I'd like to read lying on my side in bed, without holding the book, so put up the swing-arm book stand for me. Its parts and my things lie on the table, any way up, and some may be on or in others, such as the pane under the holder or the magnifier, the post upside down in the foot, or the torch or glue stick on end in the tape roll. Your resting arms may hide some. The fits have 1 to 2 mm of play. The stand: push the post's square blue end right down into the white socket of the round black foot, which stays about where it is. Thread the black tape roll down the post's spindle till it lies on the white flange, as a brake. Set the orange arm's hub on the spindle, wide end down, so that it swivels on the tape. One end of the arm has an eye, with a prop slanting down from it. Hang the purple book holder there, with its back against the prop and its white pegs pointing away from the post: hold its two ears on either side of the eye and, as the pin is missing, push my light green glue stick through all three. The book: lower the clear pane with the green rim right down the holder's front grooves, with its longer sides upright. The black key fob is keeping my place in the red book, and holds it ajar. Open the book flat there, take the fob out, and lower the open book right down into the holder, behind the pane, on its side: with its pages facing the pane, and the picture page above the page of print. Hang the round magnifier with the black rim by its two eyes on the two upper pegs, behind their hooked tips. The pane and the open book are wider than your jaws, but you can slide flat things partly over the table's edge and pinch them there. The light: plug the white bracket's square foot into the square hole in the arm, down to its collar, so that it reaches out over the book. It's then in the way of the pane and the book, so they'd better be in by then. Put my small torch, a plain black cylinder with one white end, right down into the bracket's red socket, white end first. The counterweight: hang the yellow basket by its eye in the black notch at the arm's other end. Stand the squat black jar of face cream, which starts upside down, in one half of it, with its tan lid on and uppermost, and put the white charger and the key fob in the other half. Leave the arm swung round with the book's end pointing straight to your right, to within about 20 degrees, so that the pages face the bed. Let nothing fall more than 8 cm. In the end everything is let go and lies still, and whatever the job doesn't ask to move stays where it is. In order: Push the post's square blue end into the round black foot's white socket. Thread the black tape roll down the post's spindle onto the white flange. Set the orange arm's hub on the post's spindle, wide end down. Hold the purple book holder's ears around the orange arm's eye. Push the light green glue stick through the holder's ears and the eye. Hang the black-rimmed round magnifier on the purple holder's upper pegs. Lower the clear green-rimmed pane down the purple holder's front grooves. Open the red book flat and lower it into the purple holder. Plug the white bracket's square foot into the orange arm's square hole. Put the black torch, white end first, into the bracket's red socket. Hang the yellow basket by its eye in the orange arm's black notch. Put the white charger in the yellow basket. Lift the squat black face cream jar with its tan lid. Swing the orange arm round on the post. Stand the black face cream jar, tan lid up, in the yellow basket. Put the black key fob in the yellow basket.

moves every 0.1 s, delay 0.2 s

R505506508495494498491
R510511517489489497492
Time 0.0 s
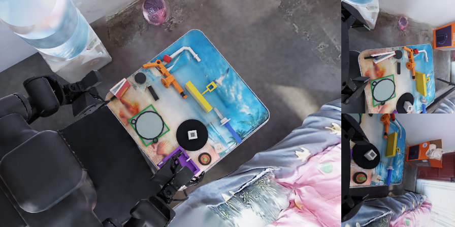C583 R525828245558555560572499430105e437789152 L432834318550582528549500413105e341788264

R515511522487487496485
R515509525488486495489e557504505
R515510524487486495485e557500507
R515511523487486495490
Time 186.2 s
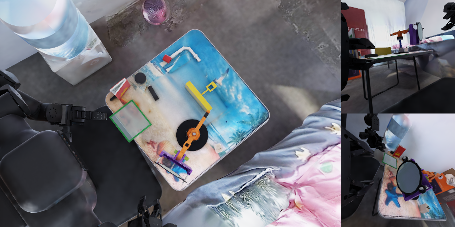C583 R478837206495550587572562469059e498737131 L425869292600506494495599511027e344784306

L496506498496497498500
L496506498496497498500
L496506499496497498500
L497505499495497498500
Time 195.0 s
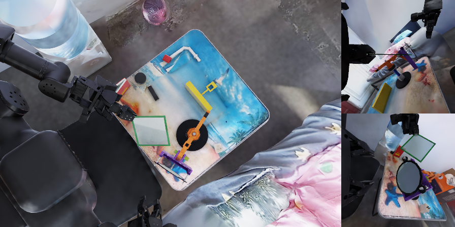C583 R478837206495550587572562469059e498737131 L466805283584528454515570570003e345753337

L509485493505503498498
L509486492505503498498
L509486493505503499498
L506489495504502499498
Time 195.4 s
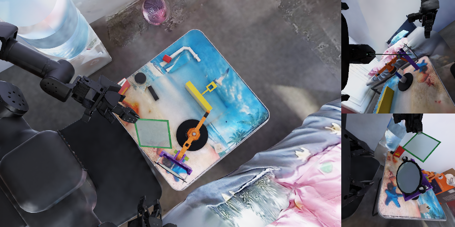C583 R478837206495550587572562469059e498737131 L469800281582531452519564574003e348754338

L506489495504502498498
L507490492505503499498
L509488491506504499498
L509487491506504498498
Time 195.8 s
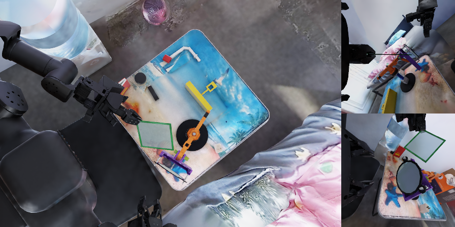C583 R478837206495550587572562469059e498737131 L472797278580534451523558578003e351755339

L509487491506504498498
L507490493505503498498
L508490492505503498498e510509499
L508491490506503499498
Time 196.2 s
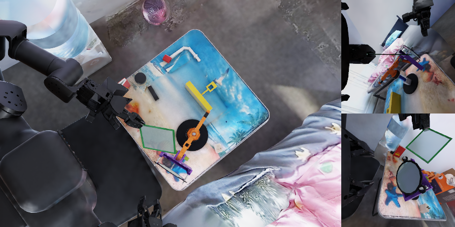C583 R478837206495550587572562469059e498737131 L475793275579536450527552581003e355757340

L509489489506503499498
L508490489507504499498
L508489489507504498498
L505492494504502498498
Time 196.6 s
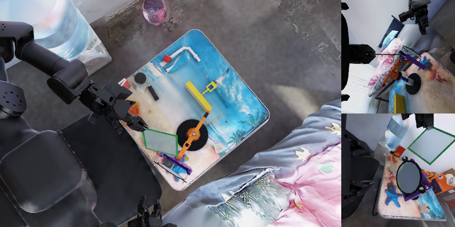C583 R478837206495550587572562469059e498737131 L478791271577541451531544584003e360760340

L505495492504502499498
L506496490506503499498
L508493487507504499498
L508494487507504499498
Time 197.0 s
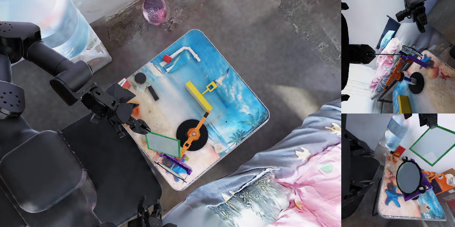C583 R478837206495550587572562469059e498737131 L480789268576543451535537586003e367762340

L507494488506504499498
L506497489507503499498
L507497488507503499498
L507497486507504499498
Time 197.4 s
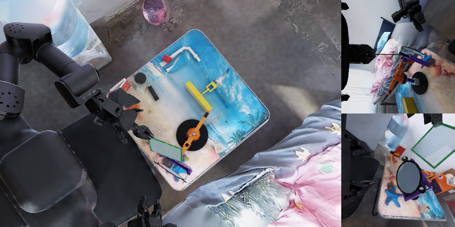C583 R478837206495550587572562469059e498737131 L483787263574548453540526588003e377765340

L507497487507504499498
L506498489506503500498
L506499489506503500498
L506500489507503499498
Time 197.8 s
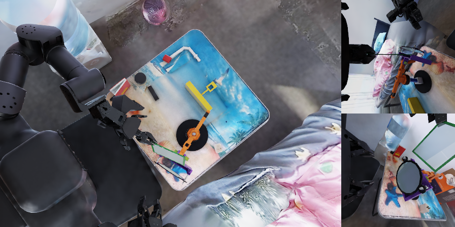C583 R478837206495550587572562469059e498737131 L485786258572552454544518588003e386766339

L505501489507503499498
L504501489506503500498
L504500491505502500498
L504500492504502499498
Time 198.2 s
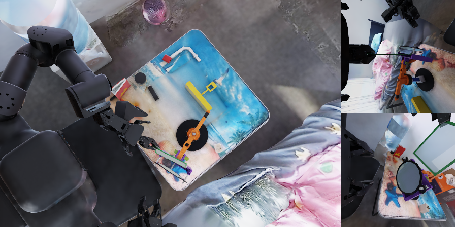C583 R478837206495550587572562469059e498737131 L487786254571555456547510588003e394766338

L503501494503502500498
L503501495503501500498
L503501495504501500498
L502501494503502500498
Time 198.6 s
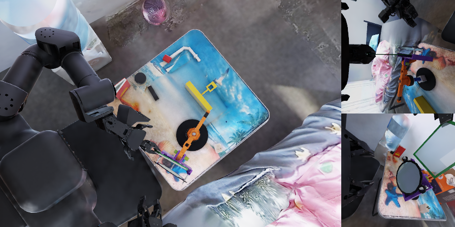C583 R478837206495550587572562469059e498737131 L489786251570557457549505587003e400766336

L502501494503501500498
L502501495503501500498
L501501495
L502501496502501500498
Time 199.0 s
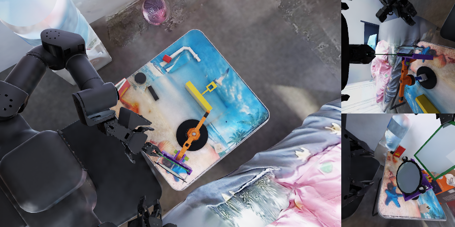C583 R478837206495550587572562469059e498737131 L489787249569559459551501586003e404765335

L502501496503501500498
L502501495503501500498
L502501496503501500498
L502501495503501500498
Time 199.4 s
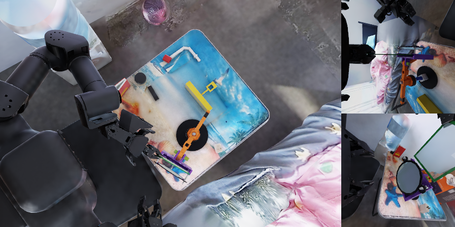C583 R478837206495550587572562469059e498737131 L490787248569560460552498586003e407765334

L502501496502501500498
L501501495502502500498
L502501496503501500498
L501500497
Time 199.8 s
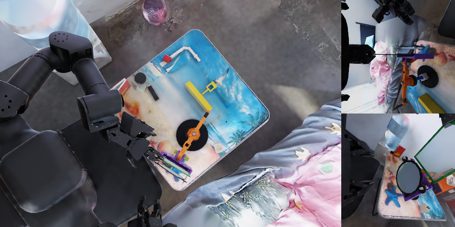C583 R478837206495550587572562469059e498737131 L491788246568562461553495585003e411765333

L500501499
hold
hold
hold
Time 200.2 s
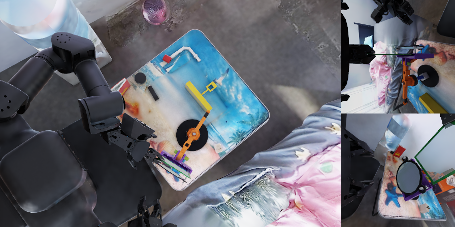C583 R478837206495550587572562469059e498737131 L491788245568562462553494584003e412764332

L500503501499501500498
L501505501
L501507501499500501498
L500508499
L500509500
L499508500
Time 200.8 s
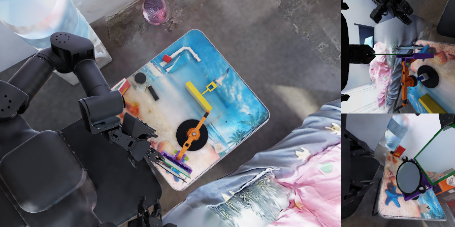C583 R478837206495550587572562469059e498737131 L492790245568562460554495584003e411765332

L499506500
L499505500
L499506500
L499506500
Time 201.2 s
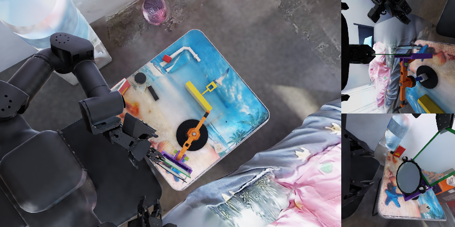C583 R478837206495550587572562469059e498737131 L492792245568562460554495584003e410766332

L499504500
L500504500
L500505500
L500506500
